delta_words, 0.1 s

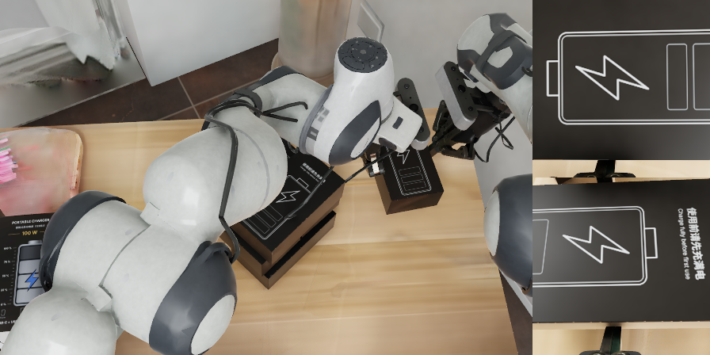R 312 1082 632, -46 88 -10, -19 1 98, 0. L 191 1074 603, 17 98 5, 19 2 -98, 0. Camera 1166, 0 88 47, 100 0 0

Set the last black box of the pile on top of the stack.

R left 30 up 62 near 28 tipnear 1 cw 1 tipleft 2 close 1 L right 13 up 61 near 14 tipnear 1 cw 3 tipright 4 open 1
